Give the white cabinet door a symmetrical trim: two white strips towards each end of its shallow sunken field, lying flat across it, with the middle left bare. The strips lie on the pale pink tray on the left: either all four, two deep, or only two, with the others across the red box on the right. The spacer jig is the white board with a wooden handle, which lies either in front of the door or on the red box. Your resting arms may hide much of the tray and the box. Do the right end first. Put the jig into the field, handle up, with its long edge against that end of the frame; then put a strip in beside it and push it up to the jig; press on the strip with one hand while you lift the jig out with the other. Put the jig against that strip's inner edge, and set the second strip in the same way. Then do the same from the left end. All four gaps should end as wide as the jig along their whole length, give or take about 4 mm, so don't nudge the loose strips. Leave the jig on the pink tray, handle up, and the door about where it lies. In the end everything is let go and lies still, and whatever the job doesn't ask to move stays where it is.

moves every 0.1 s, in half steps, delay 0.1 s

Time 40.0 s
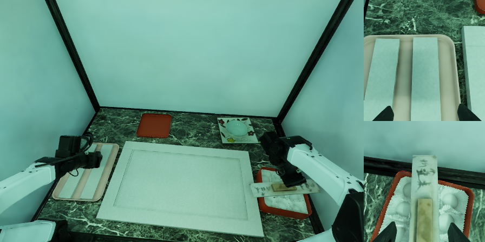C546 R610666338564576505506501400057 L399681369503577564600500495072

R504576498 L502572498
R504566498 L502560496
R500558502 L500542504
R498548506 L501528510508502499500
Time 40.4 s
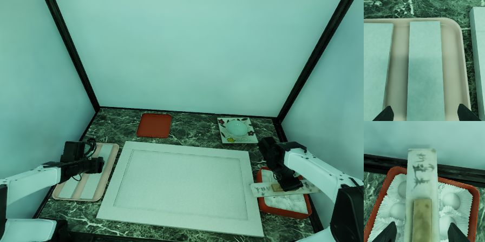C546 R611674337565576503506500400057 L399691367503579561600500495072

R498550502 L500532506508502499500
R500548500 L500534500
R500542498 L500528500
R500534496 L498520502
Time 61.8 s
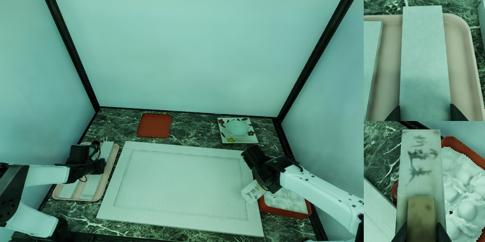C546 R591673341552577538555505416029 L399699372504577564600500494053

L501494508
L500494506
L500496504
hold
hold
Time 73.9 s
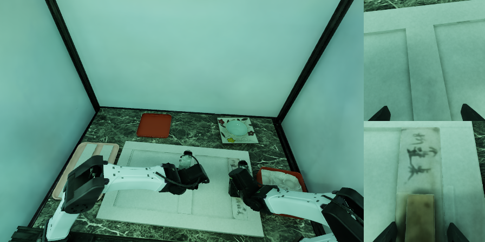C546 R563697346508577563599499488056 L503689352517576563597499475080

L519464515510558475500
L525456512512560471500
L529452510514562469500
L529450508514562469500
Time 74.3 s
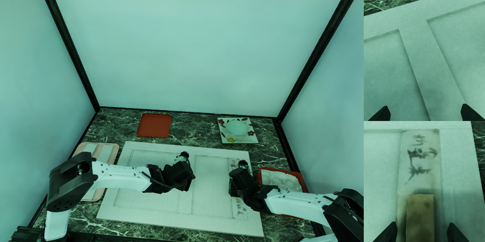C546 R563697346508577564599500488056 L499691354533575558588498453080

L529450506514564469500
L526450504514564469500
L526450500514566469500
L524448498516566469500
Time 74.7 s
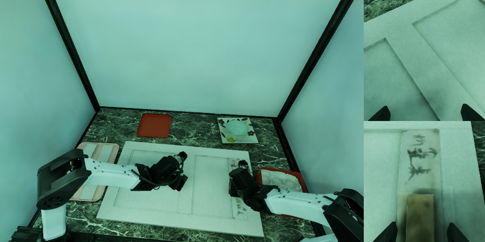C546 R563697346508577564599499488056 L497692355550571549574495433080

L524448496516568469500
L522448494516568469500
L519448492516570469500
L519450488518570471500
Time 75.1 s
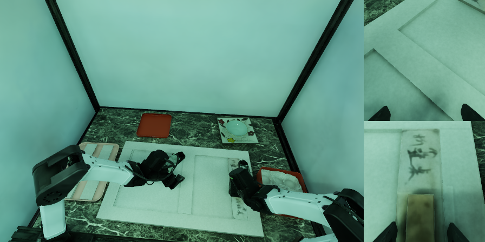C546 R563697346508577564599499488056 L496692357565566537554493416080

L517458485518570471500
L515466481516570473500
L510480477514570475500
L506492475512572477500
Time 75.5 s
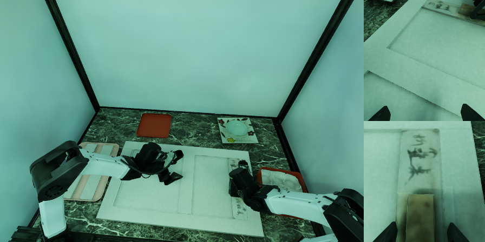C546 R563697346508577564599499488056 L496689358578558522530496405080

L510496475512572477500
L514486479512572475500
L519488483510556477500
L517496481504540480500
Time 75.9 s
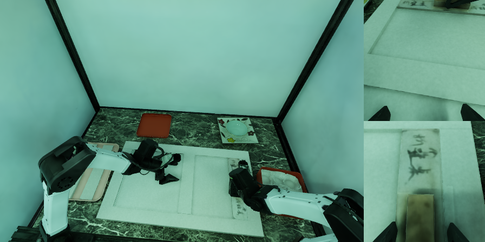C546 R563697346508577564599499488056 L495693358584554503504499400080

L512506477501528484500
L511506481499520486500
L513498489499516484500
L513492491499514484500
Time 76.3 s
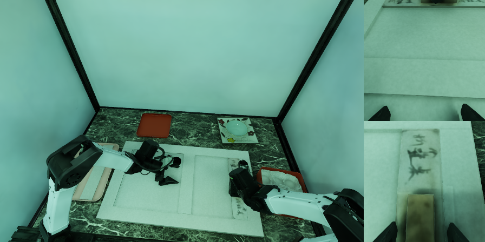C546 R563697346508577564599499488056 L495697356584553496495501400080

L513494491499512484500
L511490491499512486500
L513490491499512486500
L511494489497512486500
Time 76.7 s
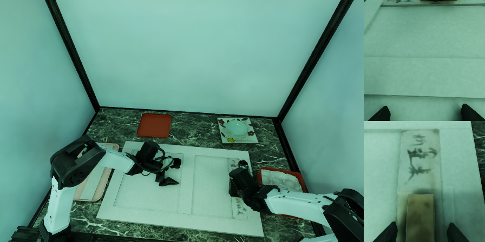C546 R563697346508577564599499488056 L496699356585552496494501400080

L511494489497512488500
L509494487495510488500
L507496487495510490500
L505496488495510492500
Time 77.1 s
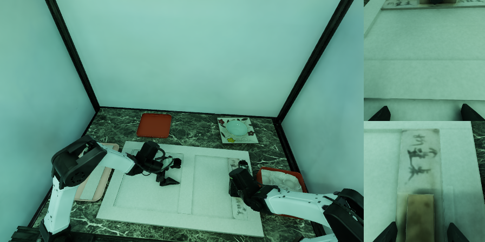C546 R563697346508577564599499488056 L497699357586550495493503400080

L505496488495510492500
L505496488493508492500
L505496488496508494500
L503496492496506494500
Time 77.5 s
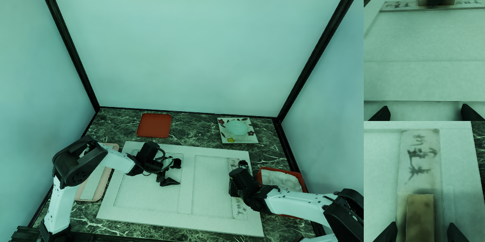C546 R563697346508577564599499488056 L497699356587549494492502400080

L502496494496504496500
L502496498
L500494502
L500494504
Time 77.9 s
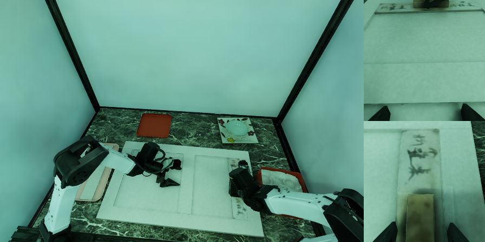C546 R563697346508577564599499488056 L498699355588547491489500401080

L500494504
L500494504
L500494504
L500496504
L500496504
L500496504
L502496502
hold
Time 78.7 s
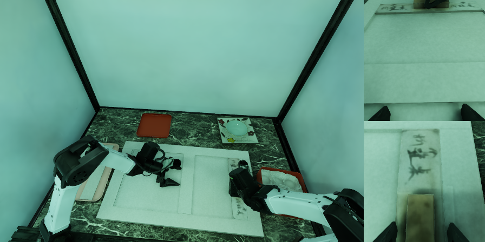C546 R563697346508577564599499488056 L497699355588547491489501401080

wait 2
L498510498498500502500
L496522496496500504500
L496522496
L498520496
L502518500500500502500
L506518504502500500500
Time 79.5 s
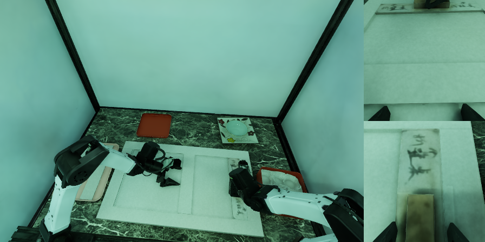C546 R563697346508577564599499488056 L498699355588547491489500401080

L510518501
L514516499
L528516496
L542516493
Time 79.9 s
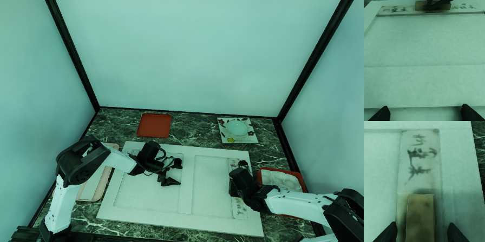C546 R563697346508577564599499488056 L499699356588546491489501401080

L556516492
L567516487
L571516486
L569516489500494506500
